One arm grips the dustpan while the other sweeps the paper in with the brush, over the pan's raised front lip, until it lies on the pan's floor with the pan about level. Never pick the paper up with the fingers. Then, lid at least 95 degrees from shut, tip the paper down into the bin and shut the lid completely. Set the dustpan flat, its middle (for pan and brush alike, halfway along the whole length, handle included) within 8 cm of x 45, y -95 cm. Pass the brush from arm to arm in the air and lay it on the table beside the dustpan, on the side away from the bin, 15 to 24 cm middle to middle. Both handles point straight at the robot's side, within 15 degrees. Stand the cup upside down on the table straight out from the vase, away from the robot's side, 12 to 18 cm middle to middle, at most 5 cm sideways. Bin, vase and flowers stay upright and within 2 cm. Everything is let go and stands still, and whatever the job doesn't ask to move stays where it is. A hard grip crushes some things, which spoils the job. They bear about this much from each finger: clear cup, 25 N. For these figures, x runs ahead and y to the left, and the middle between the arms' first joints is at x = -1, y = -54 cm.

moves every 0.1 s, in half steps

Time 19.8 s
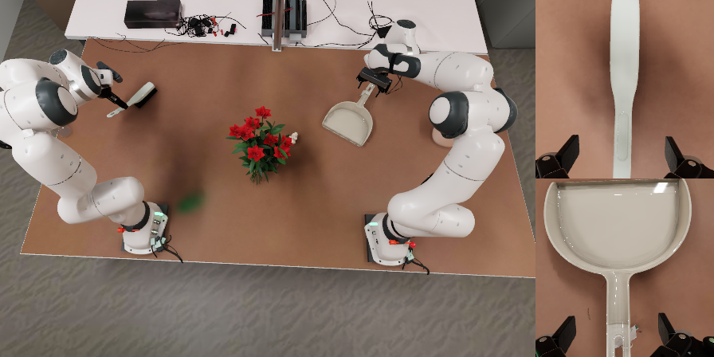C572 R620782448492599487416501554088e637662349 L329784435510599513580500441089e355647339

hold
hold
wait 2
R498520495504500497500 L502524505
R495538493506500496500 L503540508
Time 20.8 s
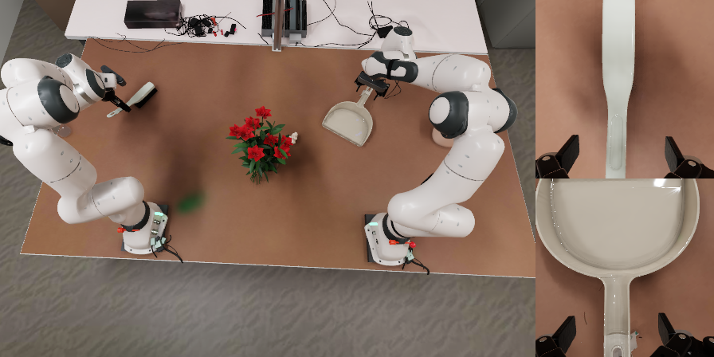C572 R620787447493599490415500553088e637662349 L330790434510599511580499440089e354648342

R497538496 L499538520
R499536497 L498532521
R501534498 L498528521
R501534498 L497528523
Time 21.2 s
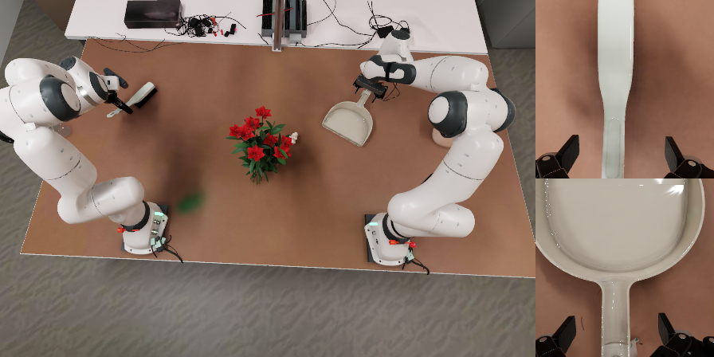C572 R619790446493599490415500553088e638663350 L330794434509599511580499440089e353650345

R501528498 L497524523
R501526498 L497524523
R501526498 L499524524
R503520499 L499518524
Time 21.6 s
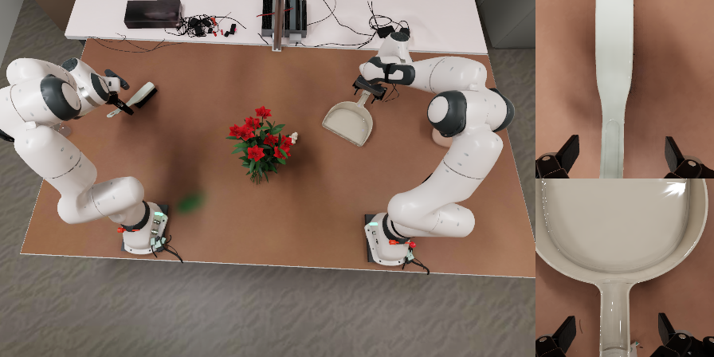C572 R619792446493599490415500553088e638664350 L330795434509599511580499440089e353651346

R503516499 L499514524
R503514499501502498460 L496510525504496497460
R503512499501502498460 L496510525504496497460
R503514499501502498460 L497510523504496497460
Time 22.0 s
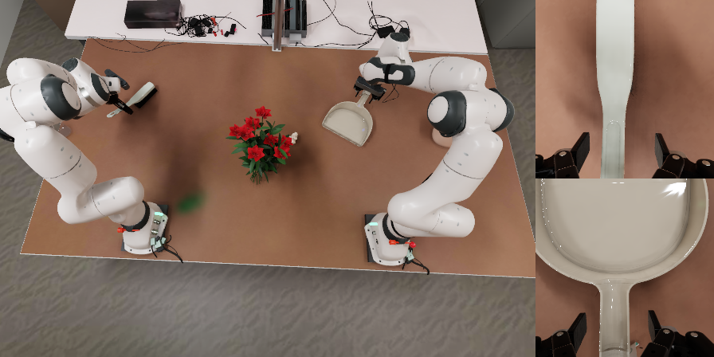C572 R619792446493599490415499553061e638664350 L330796434509599511580499440063e353651346

R503514499501502498460 L498512521504496497460
R503514499501502498460 L500512522504498497460
R503512499501502498460 L499512520503498499460
R501510498499502497467 L499510515503500499469
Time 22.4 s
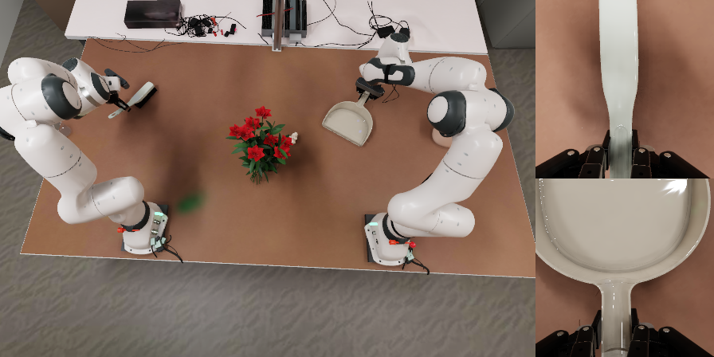C572 R619793446493599490415499553033e638664351 L330796436510599512581499441023e352651347

R501510498499502497467 L499508511502500501477
R499508497498500499467 L500508509500500500477
R499508497 L500508509500498500477
R499508497 L500508509
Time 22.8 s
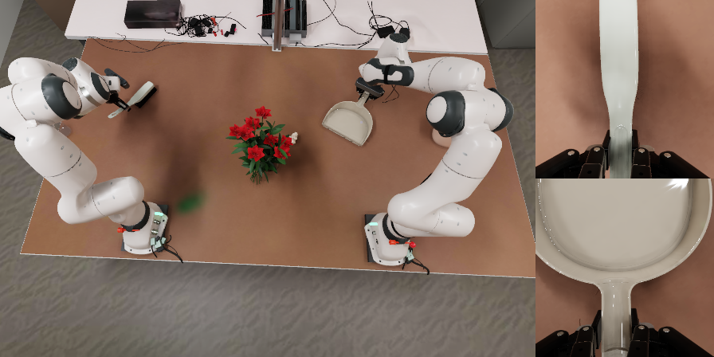C572 R619793446494599491416500554033e637664350 L330796436510599512580499441023e352651347

R499508497 L499508506
R499508497 L499508506
R499508497 L499508506
R497508496 L499508506
R497508496 L499508506
R497508496 L499508506
R497508496 L499508506
R497508496 L499508506
R497508496 L499508506
R497508496 L499508506
R497506496 L499508506
R496476489498504499490 L509476505500502500490
R495444484500506500490 L520446505500506500490
R486442461500518500490 L547440504502516501490
R478440442500528500490 L575438498501526503490
R476446436500530500490 L577446490501526503490
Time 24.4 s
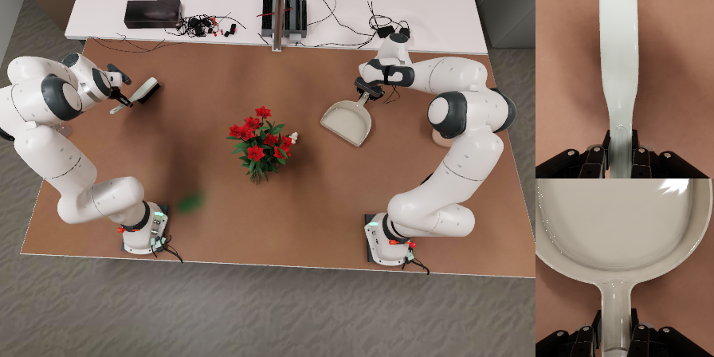C572 R619791443495599491421502561033e636662348 L336791440511598514576500436023e354650346

R465452431504532502490 L586458481498530504490
R457458434504536502490 L590466474497534505490
R456462440504534504490 L582472470499532506490
R451464442503536504490 L585472469499534506490
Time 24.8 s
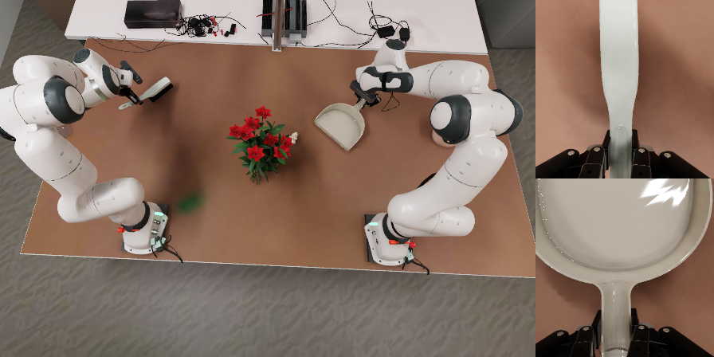C572 R614789436495600493430502572033e634657343 L348789441513598513567500426023e357649344

R449464445504538502490 L587472470501536507490
R450464452504536502490 L578472470501532507490
R447466453505538503490 L581474472501534507490
R447468451505540503490 L583474473501534507490
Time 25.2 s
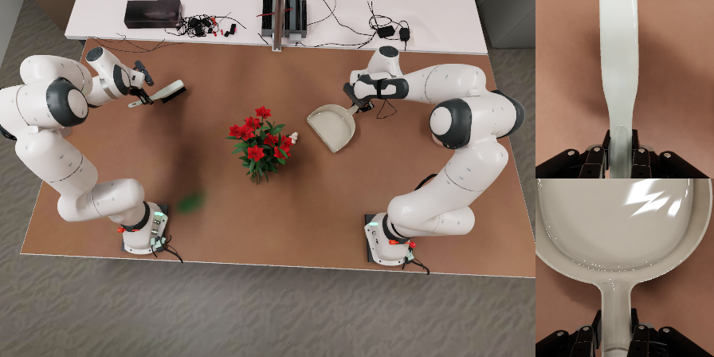C572 R606789429495600496446501584033e630653339 L363788441515598511553502415023e360648343

R454470454504536502490 L576476473501532507490
R455474448504538502490 L579476473501534507490
R454478445504538502490 L581478472503536508490
R459480448504536502490 L573478472503532508490
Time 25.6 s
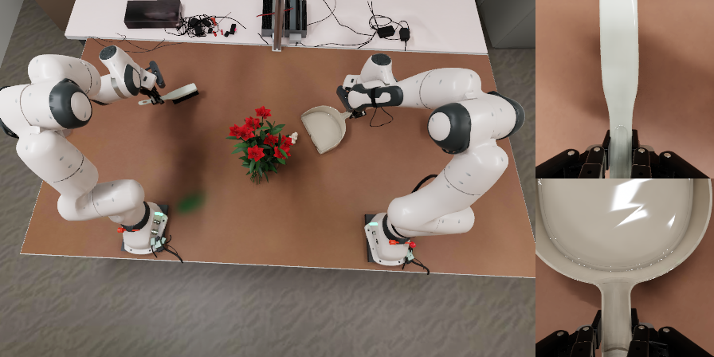C572 R599790422496600498462501593033e627651335 L376787441517598510539503408023e363648343

R472476461504526502490 L577478472503534508490
R487472478504516502490 L579480473503534508490
R498468490503508504490 L572480473503532508490
R501468498503504504490 L575482475503532508490
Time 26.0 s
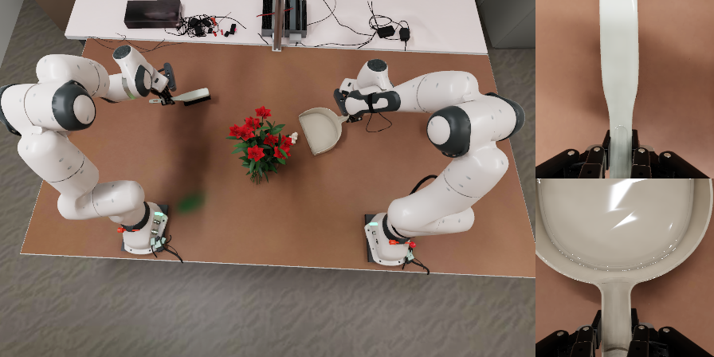C572 R596791419497600498469500595033e626649333 L388786439517598509526504403023e366648343

R500468500 L576482478504534506490
R498470499 L571484480504532506490
R497472496 L575484484504534506490
R498480495 L578486488504536506490
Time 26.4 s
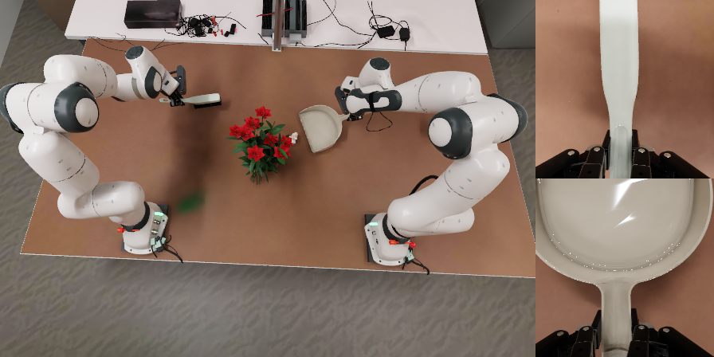C572 R596788419495600500471499596033e626648331 L402785437519598508508506401023e369647343

R499488493 L574488490504532506490
R498498495 L579494490504534506490
R499504497 L582498492502536505490
R498506499 L575500493502534505490
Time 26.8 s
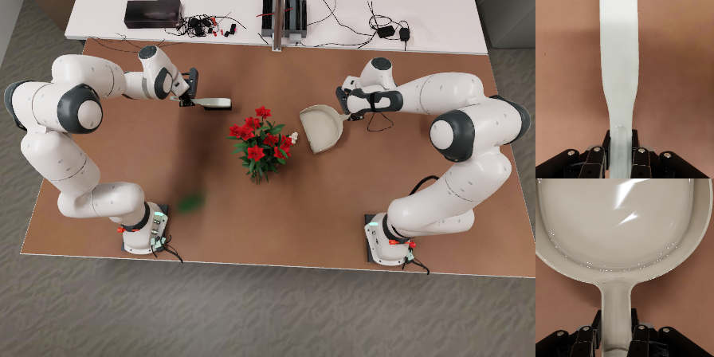C572 R597786419495600500471498596033e626647329 L413784436519598507494509401023e371648344

R497504501 L580500493502534505490
R496504503 L581502494502534505490
R496504503 L575500493502532505490
R497504505 L580500493502534505490
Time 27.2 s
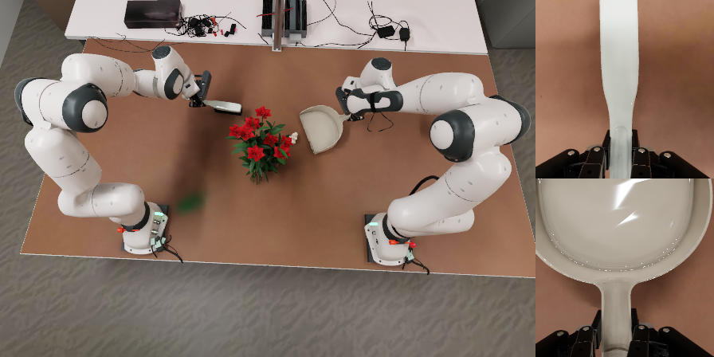C572 R597786418495600500470499595033e626647329 L428785436521598506477511403023e374650347

R497502505 L582500492502536505490
R497502505 L575500493502534505490
R497502505 L581502491502536505490
R497502505 L582502492502536505490
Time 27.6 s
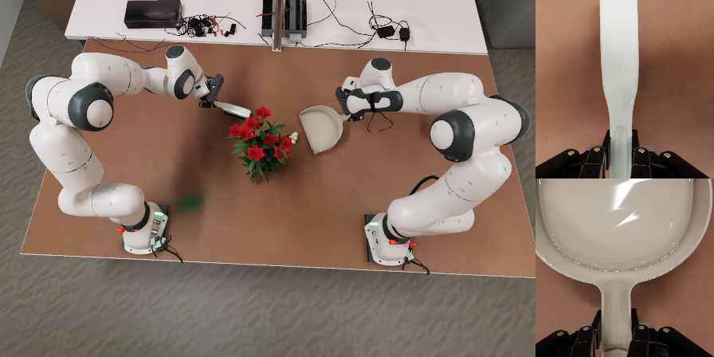C572 R596786418495600500470499595033e626647330 L441785435522597504461512409023e376652350

R499502506 L576502491502534505490
R499502506 L580502493502536505490
R499504506 L582502492502538505490
R500504504 L575502493502534505490
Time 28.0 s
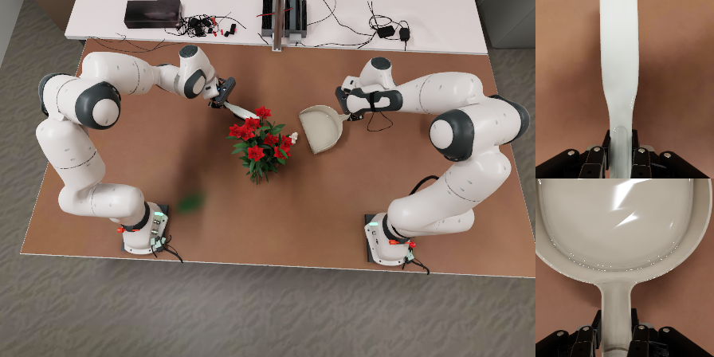C572 R596787419495600500470499595033e626647330 L454785433524597501447514416023e380656353

L581502491502536505490
L583502490502538505490
L578502492502536505490
L582502492502536505490
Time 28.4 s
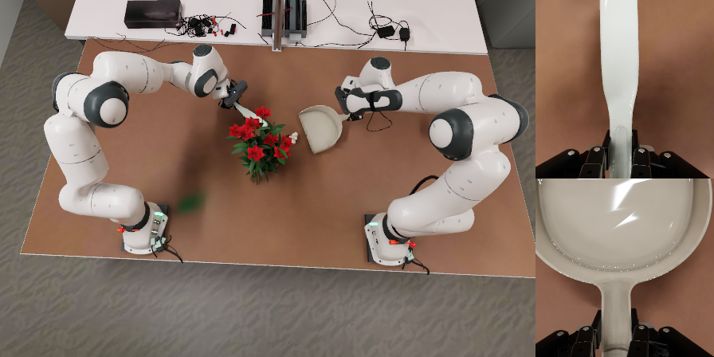C572 R596787419495600499470499595033e626648331 L467785431524597497433515427023e383660357

L584502493504538504490
L578502492504536504490
L581502491504538504490
L583500490504540504490
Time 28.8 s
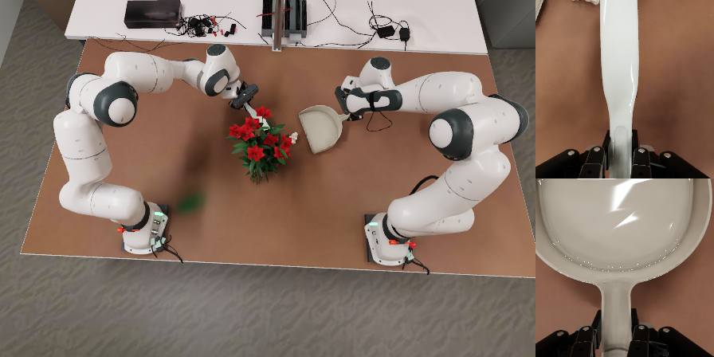C572 R596787419495600499470499595033e626648331 L479785430525597495422517440023e388665361

L576500491504536506490
L581498491502538505490
L579500490503538504490
L573500492504536504490
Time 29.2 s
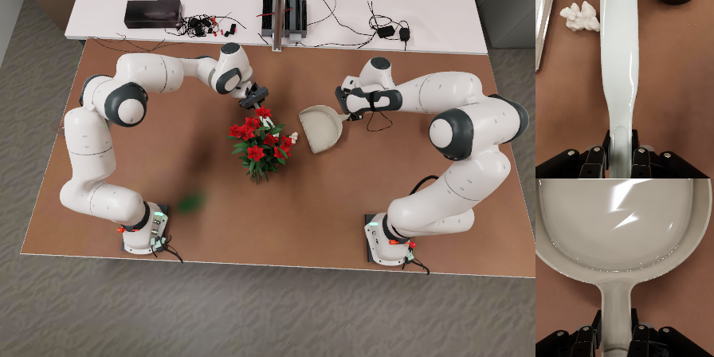C572 R596787419495600499470499596033e626648331 L490785428525596491414518453023e392670363

L551502497504526504490
L542502497504522506490
L535500497504520506490
L531496496504520506490
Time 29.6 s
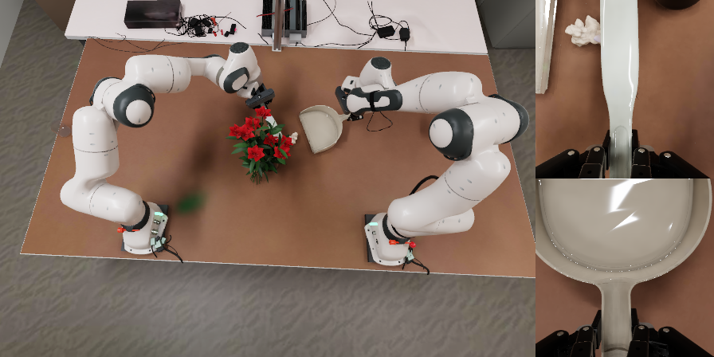C572 R596787419495600499470499596033e626648331 L498785427525596489409519463023e396674365

L530496495504518506490
L525498495504516506490
L521498495504514506490
L518500496505514507490
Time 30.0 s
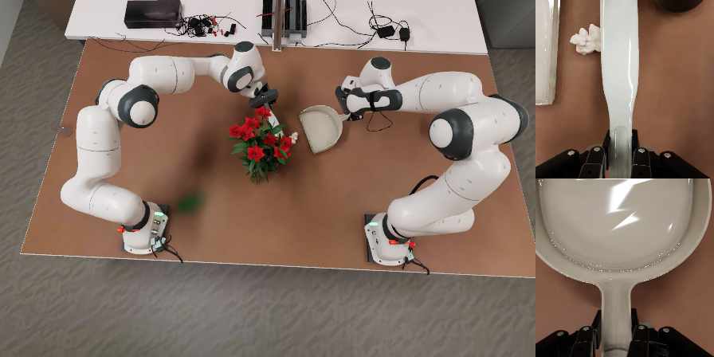C572 R596787419495600499470499596033e626648331 L503785427525596487407520470023e398677366

L518498496504512509490
L519498494504512509490
L514498494503510508490
L508498497504508506490
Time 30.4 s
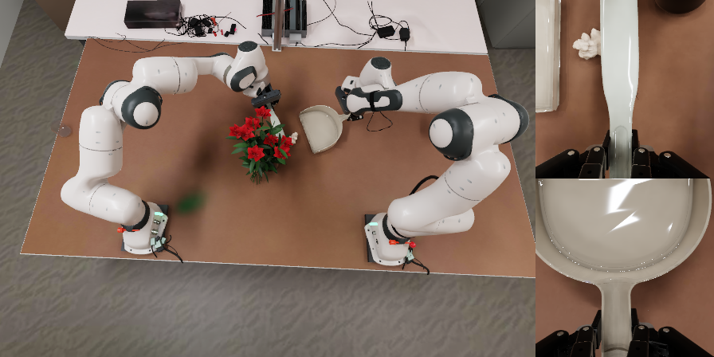C572 R596787419495600499470499596033e626648331 L505784426525596486406520473023e400679366

L501500498504506506490
L496500498504506509490
L496500498504504509490
L497498496504504509490
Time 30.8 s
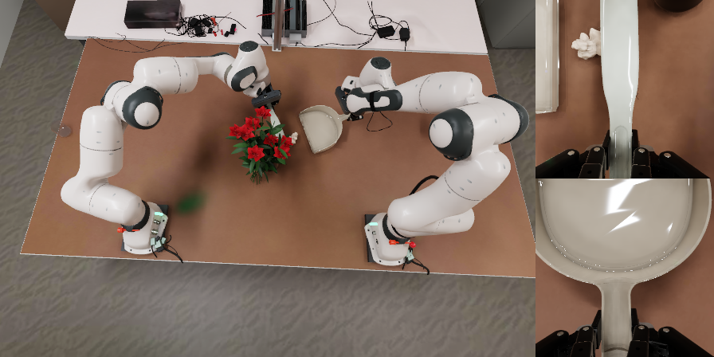C572 R596787419495600499470499596033e626648331 L506785426523596486405520475023e400680367

L499498497504502506490
hold
hold
hold
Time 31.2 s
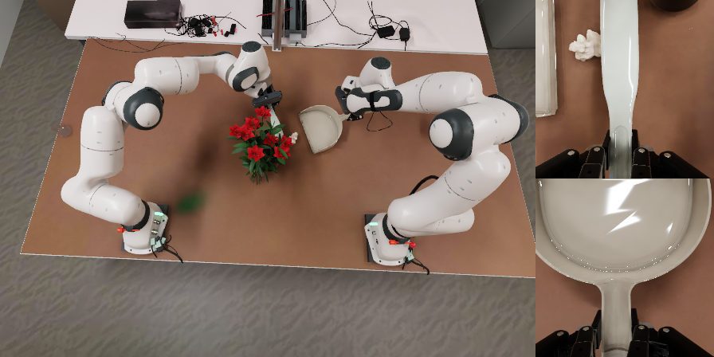C572 R596787419495600500470499596033e626648331 L506784426521597487404518477023e401680366

hold
hold
hold
hold
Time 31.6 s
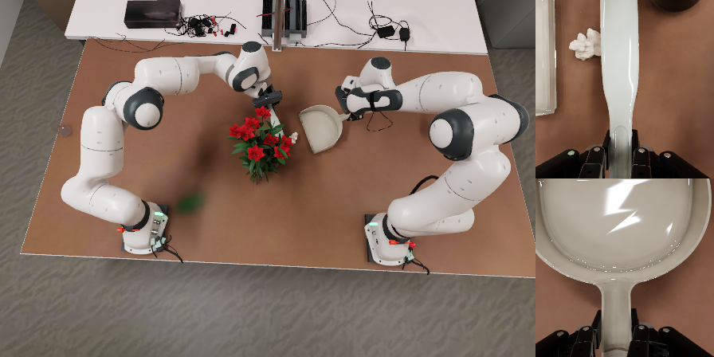C572 R596787419495600500470499596033e626648331 L506784426521597487405518476023e401680366

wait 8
R488506501 L504528502498498499490
R478512504499496502490 L505558503498494499490
R478514504 L508562502498494499490
R474522507 L515566505499496497490
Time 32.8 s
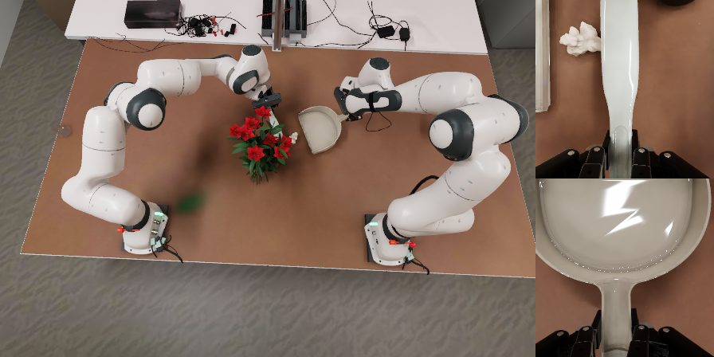C572 R594787418494600499469499595033e626648330 L505790426520597487405516474023e402682367

R474528512498496504490 L520560505
R478534512 L518538509
R482538513 L515520510
R485534517 L524508514
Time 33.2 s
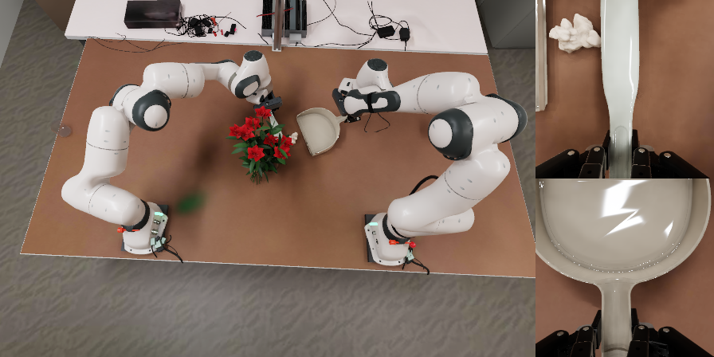C572 R593789417494600498468500595033e625648331 L506796426521597487405516474023e404686368

R486530520 L535504515
R487524521 L544506515498498499490
R488520523 L548508515
R488518523 L546506516
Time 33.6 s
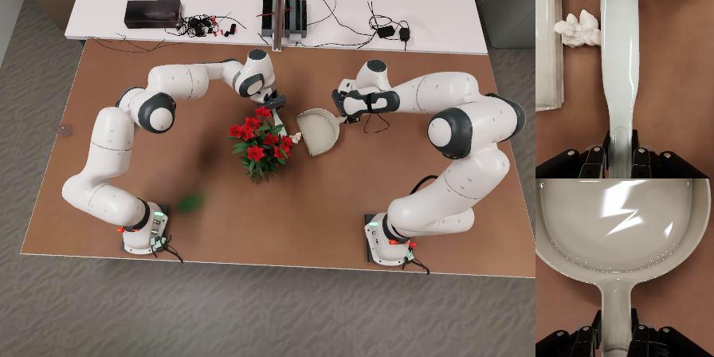C572 R593790417494600498468500595033e625649332 L512796428521597487405517473023e407690368

R488518523 L543502517
R490518520 L533492514501500494490
R489514517 L529480514503498486490
R491510513 L529472513505498480490
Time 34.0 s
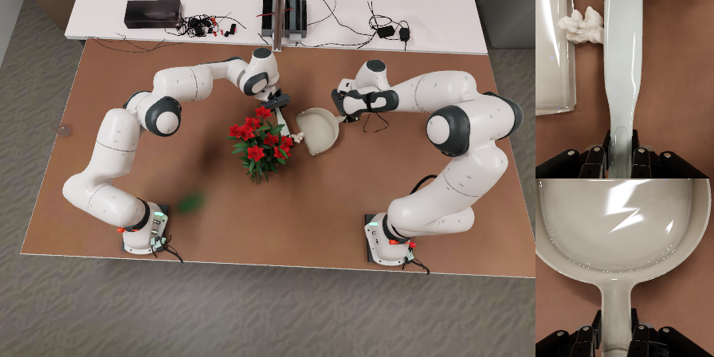C572 R593791419493600498467499594033e626650334 L515795430522597488405518473023e410694368

R490504506 L530466511505498476490
R490502502 L531464505504500475490
R487498498 L534462499505502473490
R488498496 L539464497503502472490
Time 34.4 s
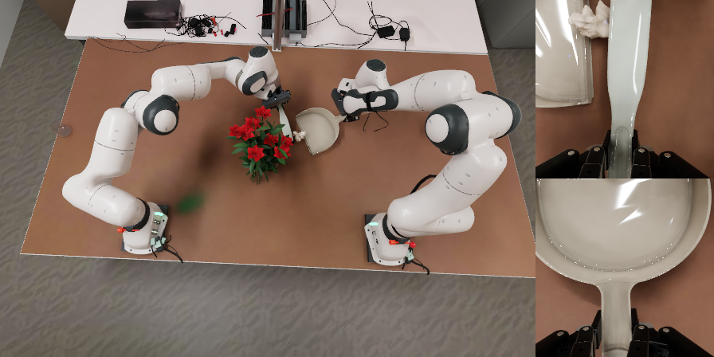C572 R593792420493600498467499594033e626651335 L519792433529595492407526474023e408693368

R488498496 L545468496502500474490
R488498496 L548474493501500476490
R488498496 L548484493501502476490
R488498496 L549492496499502479490
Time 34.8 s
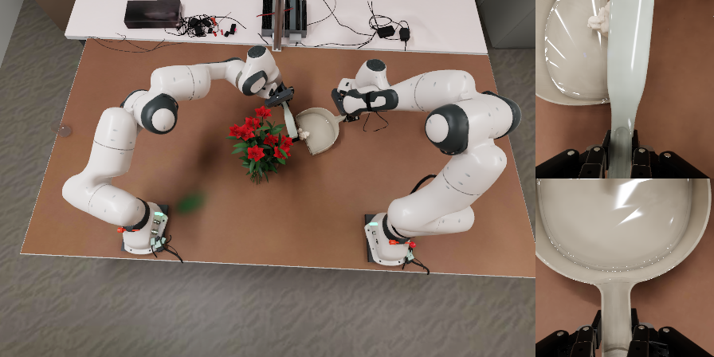C572 R593792420493600498467499594033e626651335 L524788434536593495410534474023e408692369

R488498496 L548502497498504481490
R491498495 L548506502498504486490
R496498496 L552508508497504487490
R500498496 L557508511498504490490
